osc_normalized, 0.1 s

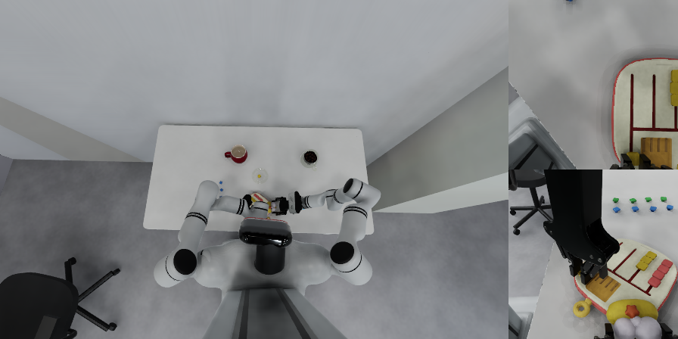R 235 -86 26, 3 70 -71, 100 -4 0, 52. L 177 -5 37, 0 -3 -100, 74 -68 2, 13. Camera 46 22 1264, 30 -1 -95, -3 -100 0

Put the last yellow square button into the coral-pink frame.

[0.000, 0.000, 0.000, 0.000, 0.000, 0.000, -0.50, 0.001, 0.000, -0.005, 0.000, 0.000, 0.000, 1.00]
